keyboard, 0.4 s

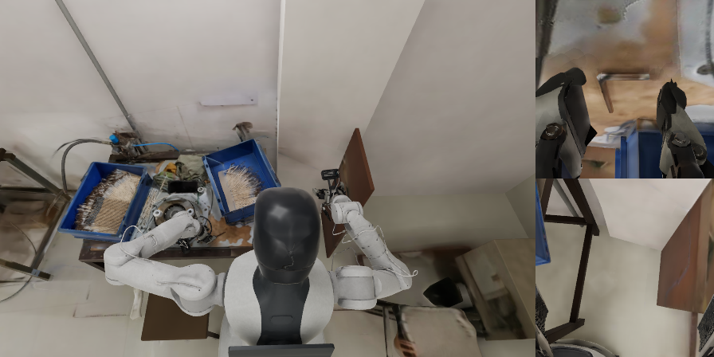R 273 1105 629, -12 60 79, 99 0 15, 120. L -288 1372 501, 26 95 16, -51 0 86, 49. Camera 1395, 1 85 52, 100 -1 0

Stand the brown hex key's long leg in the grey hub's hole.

L> d1 f7 w1
